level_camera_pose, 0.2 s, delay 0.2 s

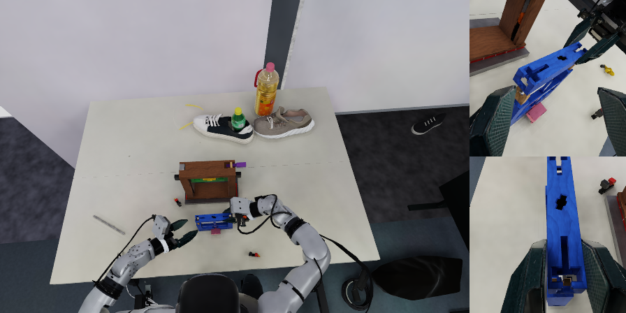R -26 912 257, -86 50 -7, -7 0 100, 22. L -140 882 214, 77 28 57, 63 -45 -63, 60. Camera 1035, 0 88 47, 100 -1 0
R493728314414550493493500600022 L465720304577528557563455437060

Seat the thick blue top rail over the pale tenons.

R493729314414550493492500600000
